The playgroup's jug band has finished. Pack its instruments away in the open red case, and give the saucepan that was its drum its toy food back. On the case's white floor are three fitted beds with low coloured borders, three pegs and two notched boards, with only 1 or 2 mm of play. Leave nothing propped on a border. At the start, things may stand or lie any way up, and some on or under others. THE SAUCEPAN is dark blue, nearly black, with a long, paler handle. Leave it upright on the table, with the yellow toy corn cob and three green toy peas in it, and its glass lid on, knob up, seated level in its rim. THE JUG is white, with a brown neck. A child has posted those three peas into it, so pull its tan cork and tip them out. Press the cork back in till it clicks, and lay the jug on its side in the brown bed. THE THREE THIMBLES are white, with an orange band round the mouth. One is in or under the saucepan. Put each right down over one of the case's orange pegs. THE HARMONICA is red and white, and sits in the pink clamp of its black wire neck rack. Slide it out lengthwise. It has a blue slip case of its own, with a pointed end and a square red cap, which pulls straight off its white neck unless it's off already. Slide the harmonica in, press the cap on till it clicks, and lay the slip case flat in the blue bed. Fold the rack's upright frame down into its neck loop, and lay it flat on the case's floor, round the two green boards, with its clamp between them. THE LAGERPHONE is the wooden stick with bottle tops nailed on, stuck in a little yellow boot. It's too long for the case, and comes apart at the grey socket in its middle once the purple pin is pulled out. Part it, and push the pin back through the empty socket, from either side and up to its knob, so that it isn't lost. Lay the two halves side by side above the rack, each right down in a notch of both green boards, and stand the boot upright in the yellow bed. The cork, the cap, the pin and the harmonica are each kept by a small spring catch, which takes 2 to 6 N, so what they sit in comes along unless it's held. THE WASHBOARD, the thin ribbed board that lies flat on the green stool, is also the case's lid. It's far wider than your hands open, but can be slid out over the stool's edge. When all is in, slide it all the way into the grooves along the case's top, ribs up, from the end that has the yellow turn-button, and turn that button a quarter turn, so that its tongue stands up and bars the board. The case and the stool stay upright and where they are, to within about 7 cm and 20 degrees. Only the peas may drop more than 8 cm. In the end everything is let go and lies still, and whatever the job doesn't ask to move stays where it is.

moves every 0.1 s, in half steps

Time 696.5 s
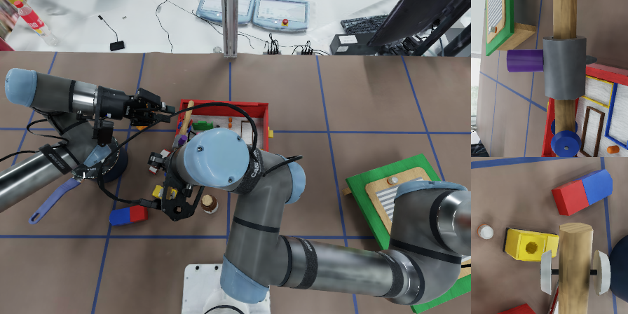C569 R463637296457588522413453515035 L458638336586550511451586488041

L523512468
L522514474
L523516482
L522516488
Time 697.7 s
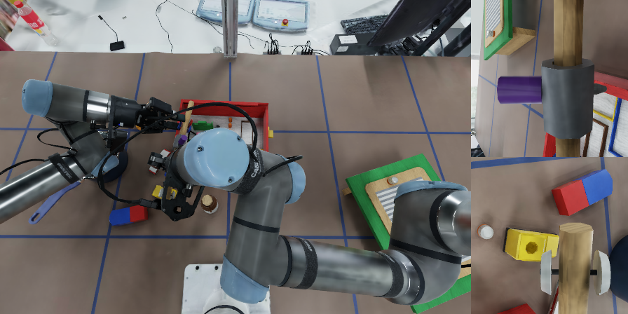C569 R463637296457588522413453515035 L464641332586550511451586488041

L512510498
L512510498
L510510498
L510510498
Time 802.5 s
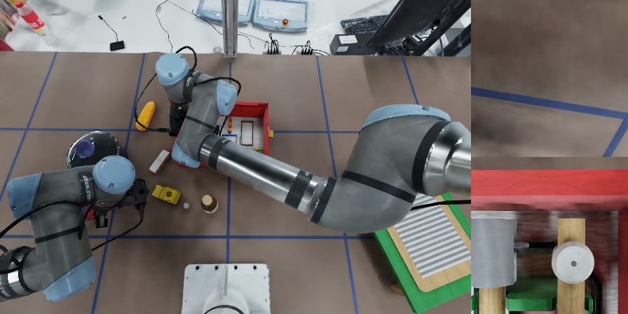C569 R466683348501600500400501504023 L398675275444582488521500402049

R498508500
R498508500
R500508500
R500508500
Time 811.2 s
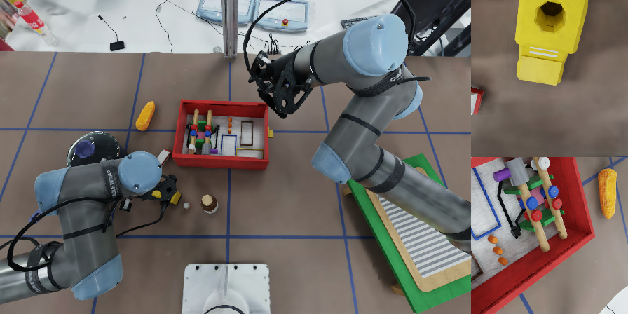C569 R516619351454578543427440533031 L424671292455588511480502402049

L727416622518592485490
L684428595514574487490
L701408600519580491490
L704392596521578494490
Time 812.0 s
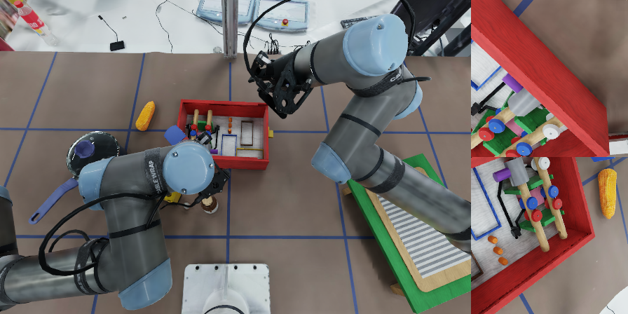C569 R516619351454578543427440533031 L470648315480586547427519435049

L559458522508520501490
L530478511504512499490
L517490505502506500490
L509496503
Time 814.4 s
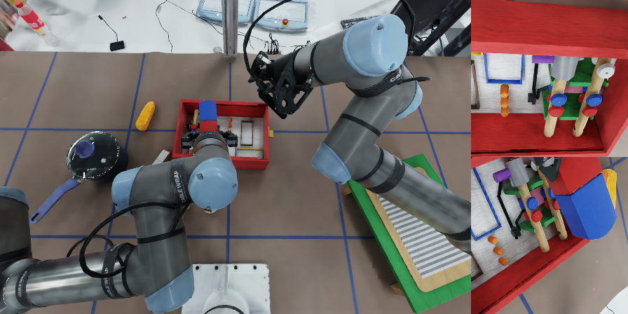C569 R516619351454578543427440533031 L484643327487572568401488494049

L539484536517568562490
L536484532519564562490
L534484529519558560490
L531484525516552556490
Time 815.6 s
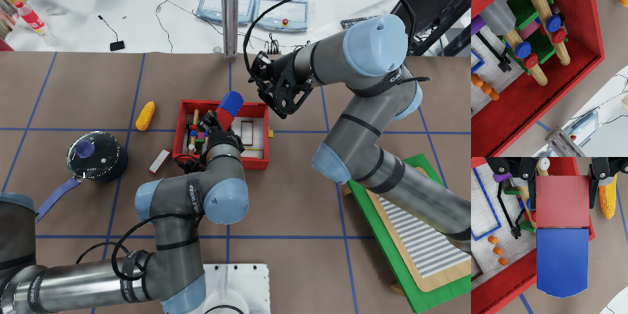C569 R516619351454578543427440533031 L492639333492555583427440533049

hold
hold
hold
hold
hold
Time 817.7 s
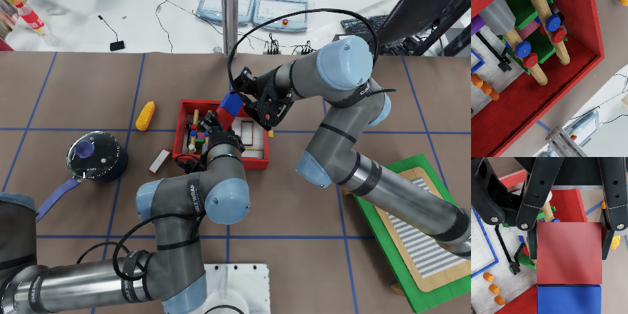C569 R506630346450579535427439533062 L492639333492555583427440533049

R482518499
R482518503
R484516503
R485516505
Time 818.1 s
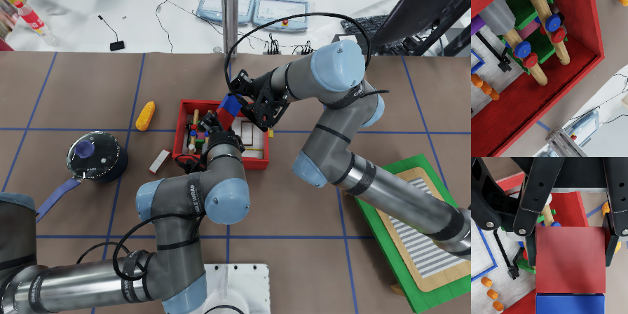C569 R504632346449579534428439533062 L492639333492555583427440533049

R487514504
R488512502
R488510502
R490510502
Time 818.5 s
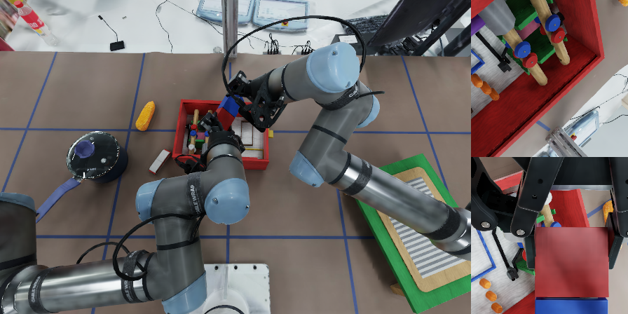C569 R503634347449579534428439533062 L492639333492555583428440533049

R490508502
R490508502
R492508501
R492506501
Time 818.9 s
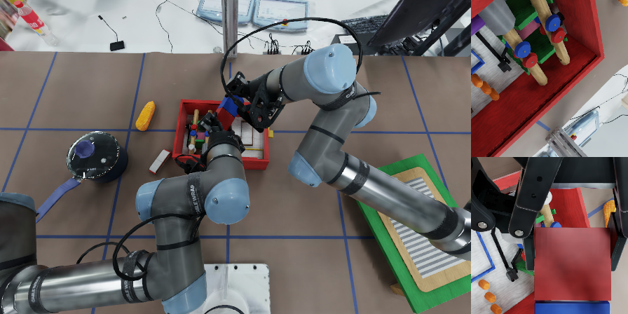C569 R503635347449579534428439533062 L492639333492555583427440533049

R492506501
R492506501
R492506501
R492506501
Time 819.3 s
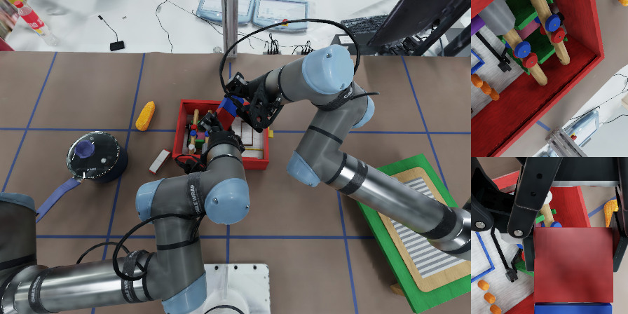C569 R502636347449579534428439533062 L492639333492555583428440533049

R492506501
R492506501
R492506501
R492506501
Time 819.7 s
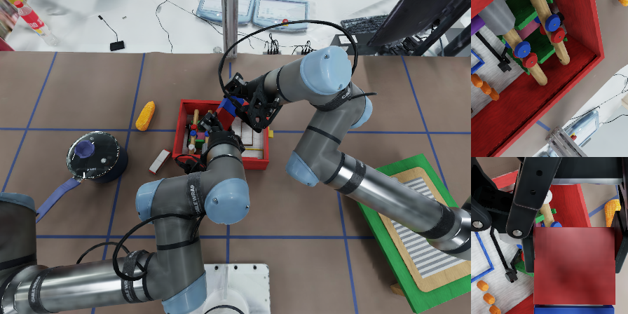C569 R502637348449579534428439533062 L492639333492555583428440533049

R492504501
R494502501
R494502501
R496500499
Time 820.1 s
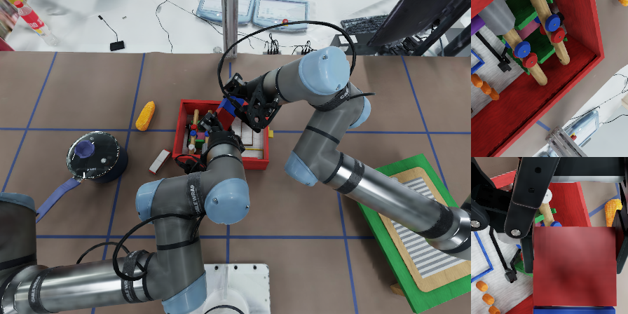C569 R501637348449579534428439533062 L492639333492555583428440533049

R496500499
hold
hold
hold
R500500500500500500460
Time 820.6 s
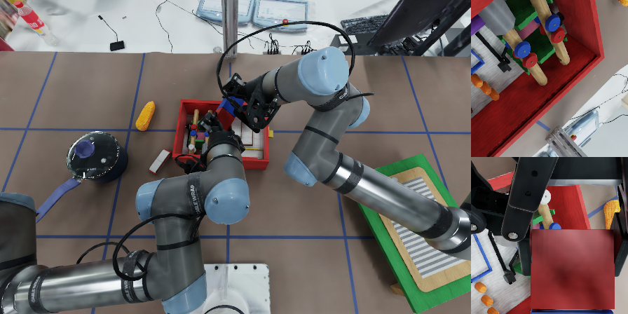C569 R501637348449579534428439533062 L492639333492555583428440533049

R502500500500500500460
R502500500500500500460
hold
R502500500500500500460
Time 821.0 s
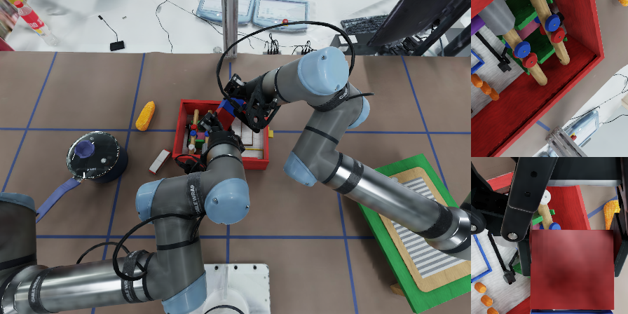C569 R501637348449579534428439533050 L492639333492555583428440533049

R502500500500500500460
R502500500500500500460
R505498505500500500460
R506498511
R509498517
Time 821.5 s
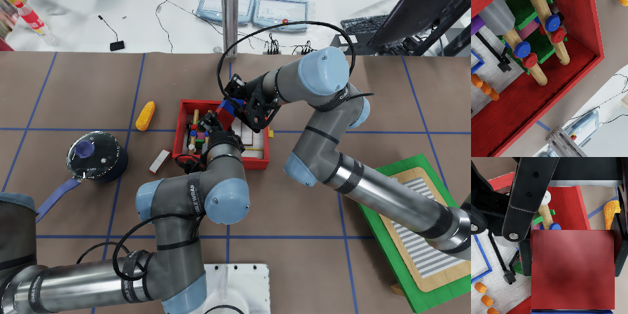C569 R501637348449579534428439533050 L492639333492555583428440533049

R510498521
R512498522
R510498521
R509498519
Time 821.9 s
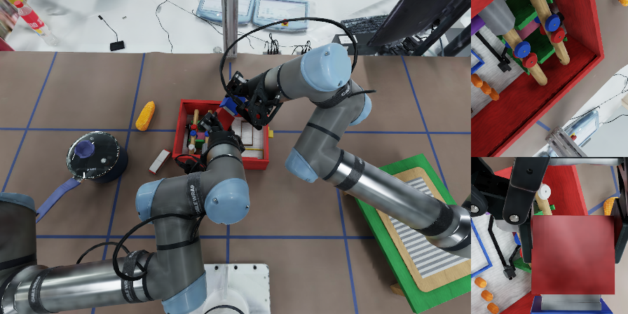C569 R502637350449579534428439533050 L492639333492555583428440533049

R509498517
R507498517
R507498515
R504498513
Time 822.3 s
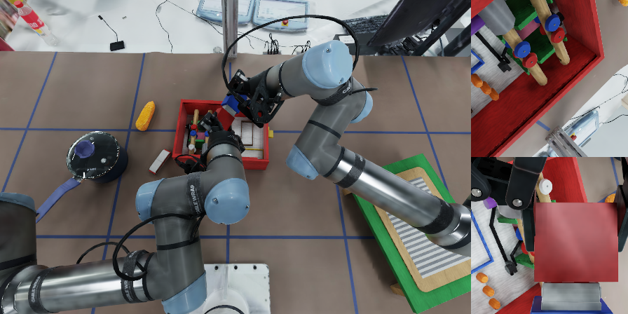C569 R503637351449579533428439533050 L492639333492555583428440533049

R504496513
R504496513
R504496511
R504496511
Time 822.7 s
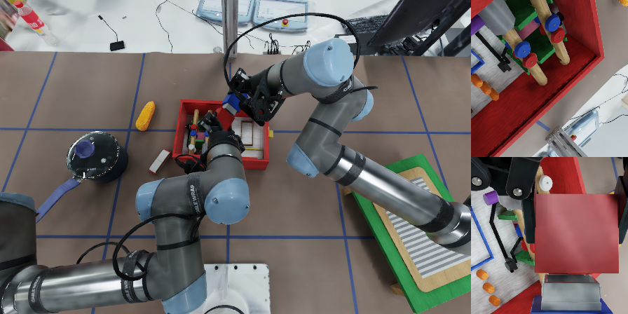C569 R504637352449579533428439533050 L492639333492555583428440533049

R502496512
R502496512
R502496512
R502496512
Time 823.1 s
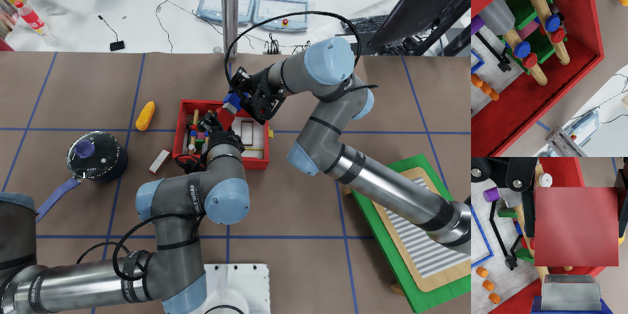C569 R504637353449579533428439533050 L492639333492555583428440533049

R504496511
R504496511
R504496509
R501496508
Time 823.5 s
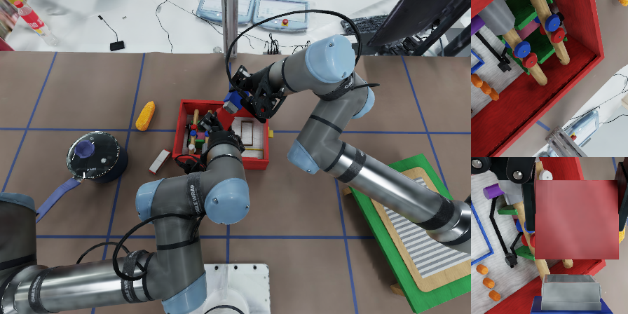C569 R505637354449579533428439533050 L492639333492555583428440533049

R501496506
R499496506
R499496504
R499498504
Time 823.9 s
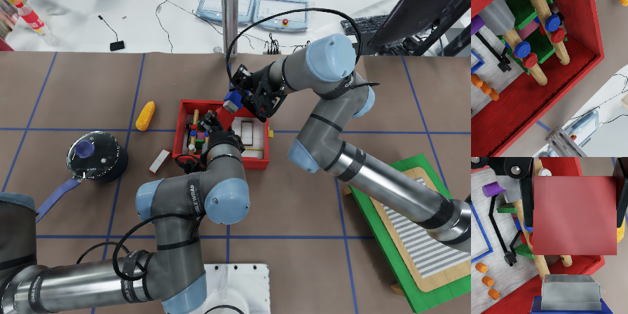C569 R505636355449579534428439533050 L492639333492555583428440533049

hold
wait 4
L482514493499498494490
L439548474493492483490
L379586448487482470490
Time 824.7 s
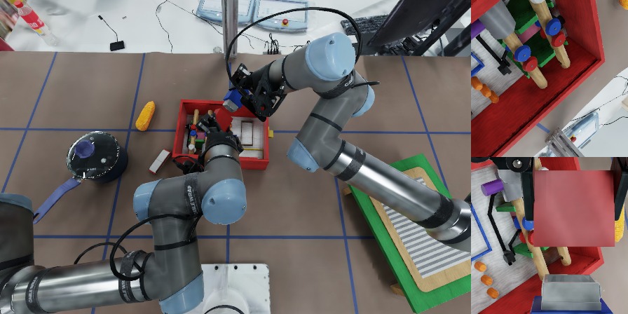C569 R504636355449579534428439533050 L490641333492556582426442533049

L323618420478474455490
L287628398472468448490
L326598415476474458490
L335580416477474461490
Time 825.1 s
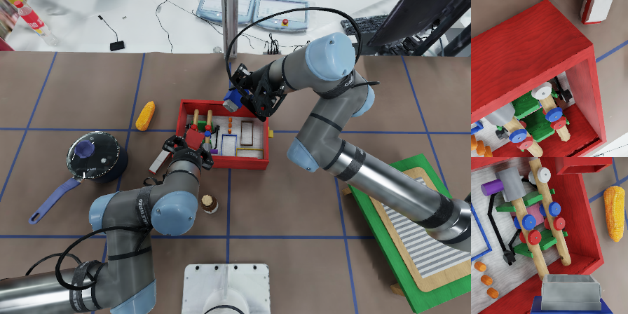C569 R504636355449579534428439533050 L468655323494565576413459528049

L372554431482478469490
L410536449486484478490
L443522465491490485490
L470512479495494493490
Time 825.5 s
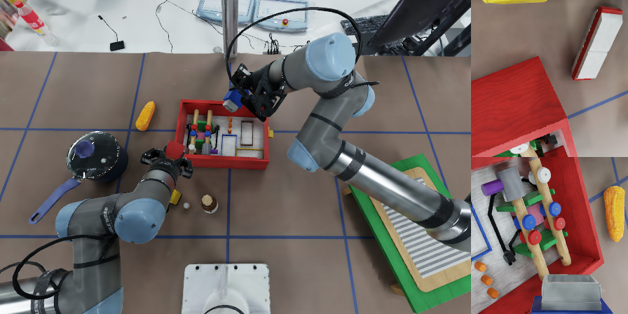C569 R505636355449579534428439533050 L455660317496570572407470524049

L486506488
L495504493
L499502494
L499502496
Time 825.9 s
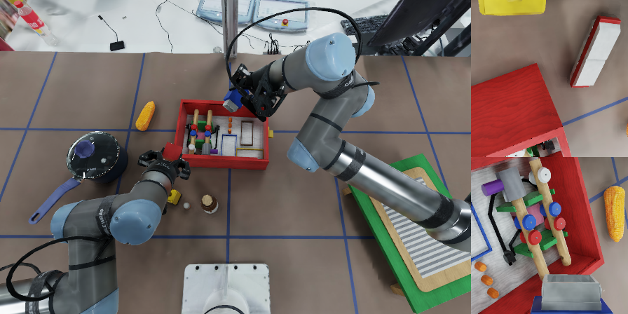C569 R505636355449579534428439533050 L454660316496570571407471523049

hold
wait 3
L484512493499498496490
L442544472494490487490
L384582441485478474490
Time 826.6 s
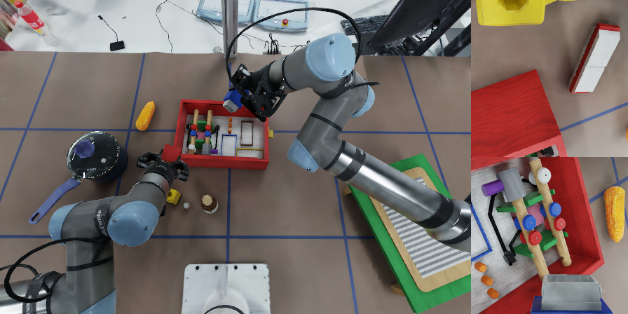C569 R504636355449579534428439533050 L452662314496571570406473522049

L325608409477468461490
L287616388472458456490
L325590407477466463490
L329572409478466467490
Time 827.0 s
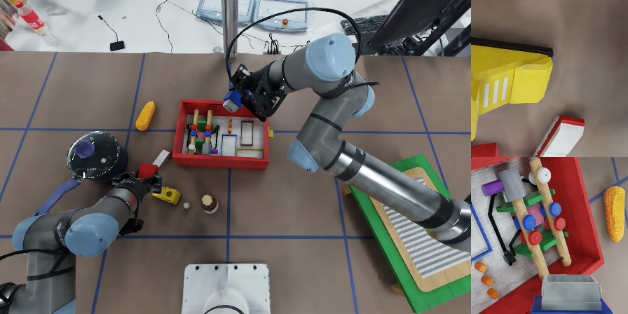C569 R504636355449579534428439533050 L430675303499578562401490510049

L365548429481474475490
L405530448487480482490
L439516468492488489490
L468508481497494492490
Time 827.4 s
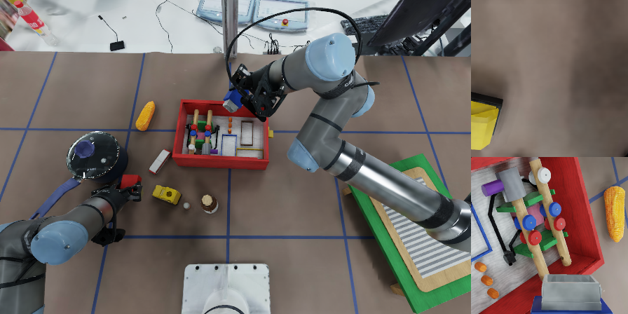C569 R504636355449579534428439533050 L417680296500582557400499501049

L484504493
L493502497
hold
hold
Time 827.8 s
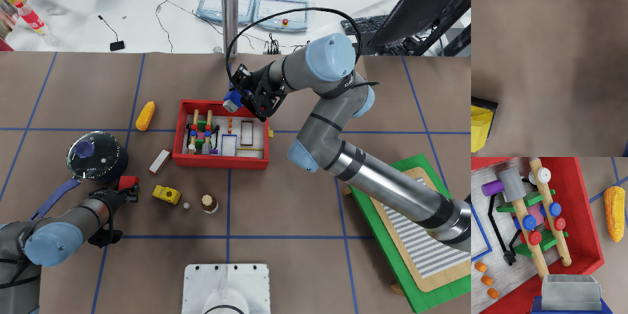C569 R504636355449579534428439533050 L416680296501582557400501501049

hold
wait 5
L500510500
L502520500
L502530500
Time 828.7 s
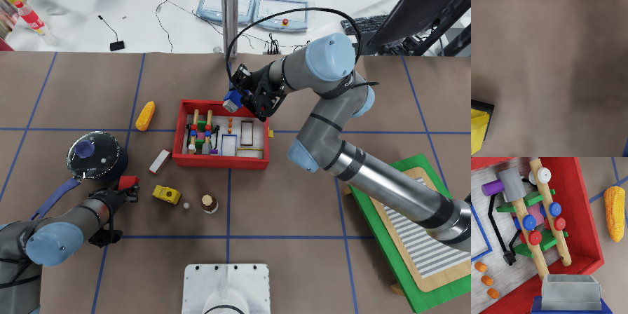C569 R504636355449579534428439533050 L416681296501582557400500501049

L502534500
L502534500
L502532500
L502530498
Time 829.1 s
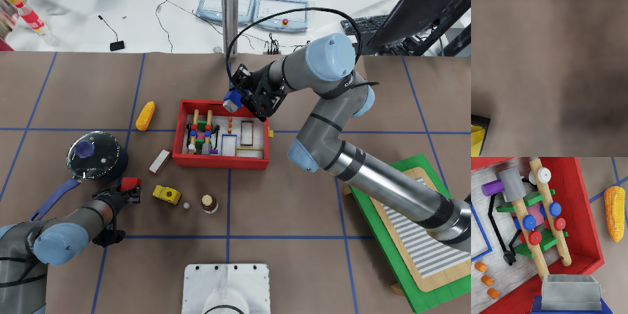C569 R504636355449579534428439533050 L416685296501582557400500501049

L502528498
L502526498
L502524500
L502520500
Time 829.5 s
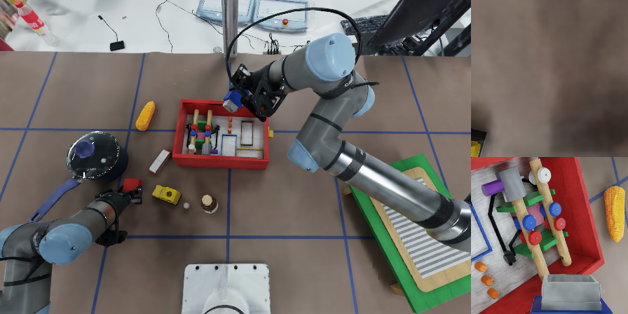C569 R504636355449579534428439533050 L416689296501582557400500501049

L502518500
L502514500
L502512500
L502512500
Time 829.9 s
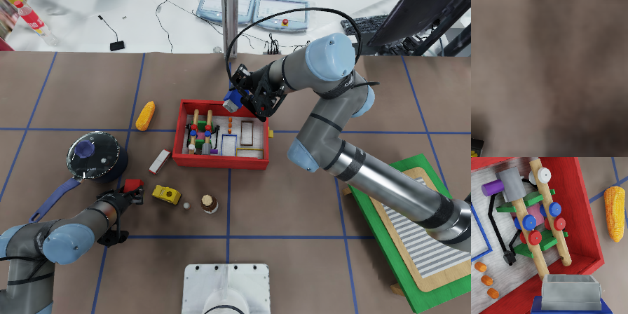C569 R504636355449579534428439533050 L416690296501582557400500501049

L502512500
L502510498
L502510498
L502510498
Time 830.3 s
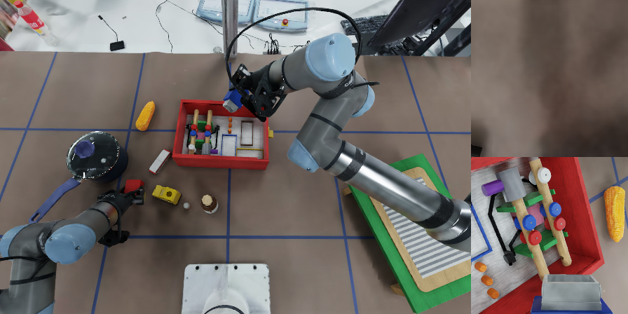C569 R505636355449579534428439533050 L416692296501582557400500501049

L502508500
L502508500
L502508500
L502508500
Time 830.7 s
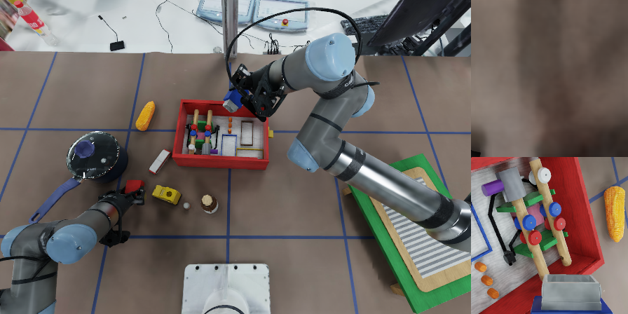C569 R505636355449579534428439533050 L416693296501582557400500501049

L502508500
L502508500
L502508500
L502508498
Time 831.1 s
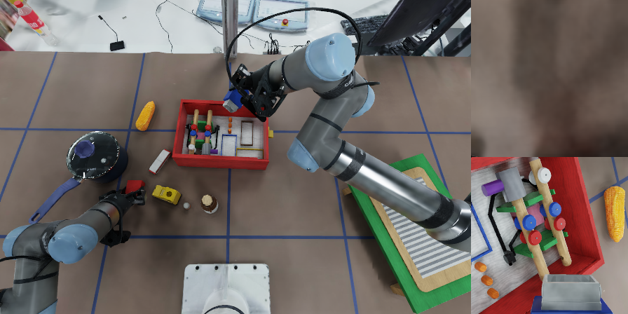C569 R505636355449579534428439533050 L416694296501582557400500501049

L502508498
L502506498
L502504500
hold
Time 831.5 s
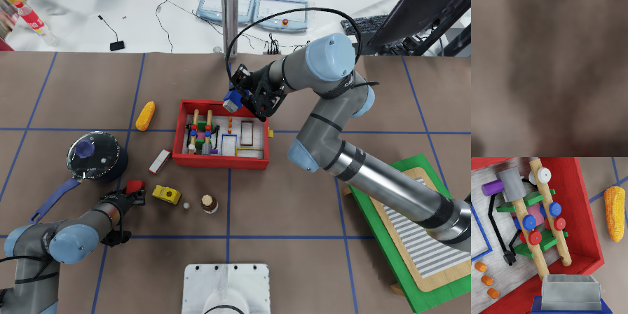C569 R505636355449579534428439533050 L416695296501582557400500501049

hold
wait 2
L500500498498498500514
L500500498498500500513
L500500498498500500513
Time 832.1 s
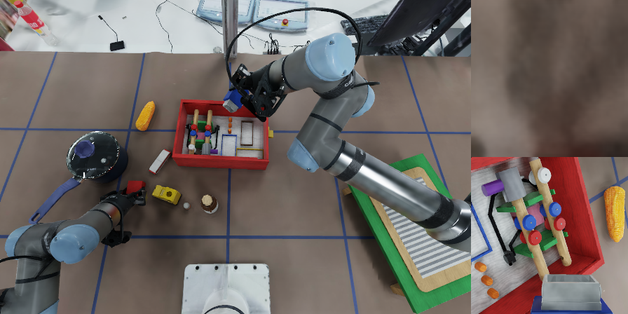C569 R505636355449579534428439533050 L416695295501582557400500500049

L500498500500500500513
L499486494500500500513
L500476488
L499468482
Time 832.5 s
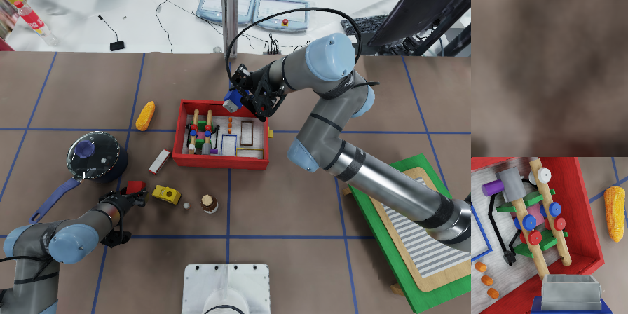C569 R505636355449579534428439533050 L416694295501582557400501500063

L498468478
L500464476
L499464474
L499462474
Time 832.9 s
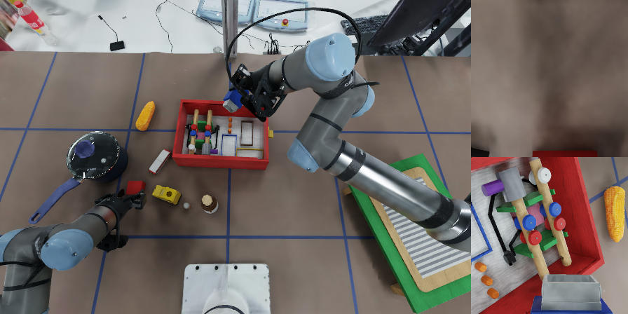C569 R505636355449579534428439533050 L416690292501582557400501500063

L499462474
L498472480
L500480486
L499490492
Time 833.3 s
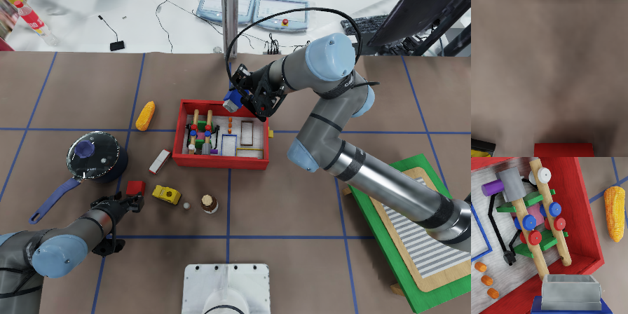C569 R505636355449579534428439533050 L416686289501582557400501500063

L499494496
hold
hold
hold
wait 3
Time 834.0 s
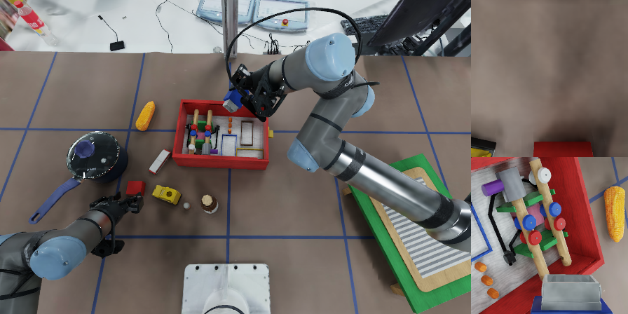C569 R505636355449579534428439533050 L416685289501582557400500500063

L503502506
L509500519496506503500
L523498541492512503500
L539492568489522504500
L553482594487532504500
L566468618484542503500
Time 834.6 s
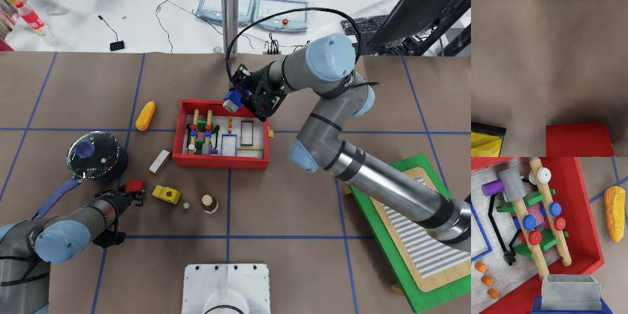C569 R505636355449579534428439533050 L420685296503585553400499508063

L575452635486550502500
L579436646490556500500
L577422647494558499500
L572414640498558498500
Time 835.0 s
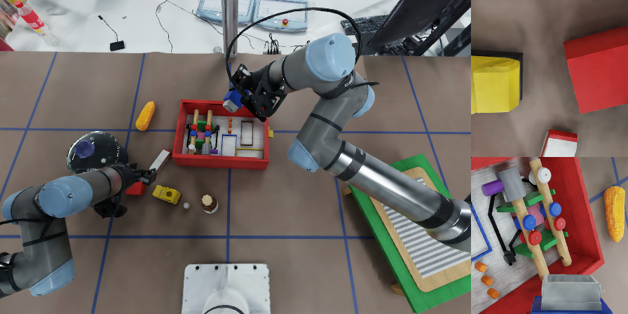C569 R505636355449579534428439533050 L428679310512587548404499527063

L560416621500552498500
L545430594502540498500
L529452562502526498500
L517470538502516500500
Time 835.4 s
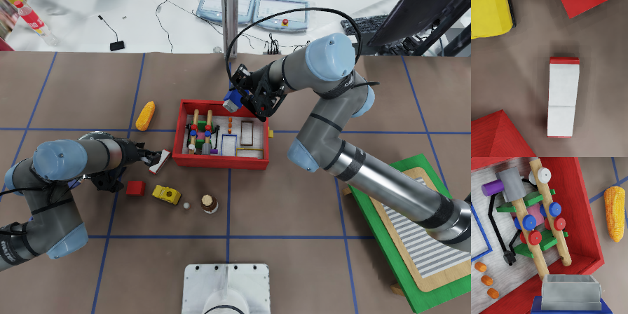C569 R505636355449579534428439533050 L435670324523587544411500546063

L508484521500508500500
L504492511
L501496508
L501498504
